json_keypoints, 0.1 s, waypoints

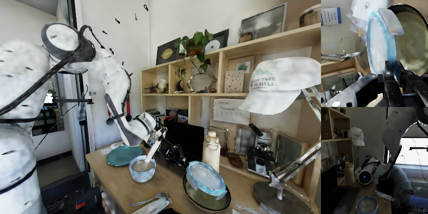R 555 -214 141, 35 -80 -49, -19 45 -87, 12. Camera 165 -481 483, 65 75 -13, 76 -65 0
{"arm": {"points": [512.6, -118.3, 199.3, 558.1, -221.4, 155.1, 551.9, -206.9, 126.8]}}

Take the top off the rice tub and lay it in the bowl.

{"arm": {"points": [512.7, -121.1, 199.3, 557.3, -220.6, 148.2, 553.1, -211.3, 130.5]}}
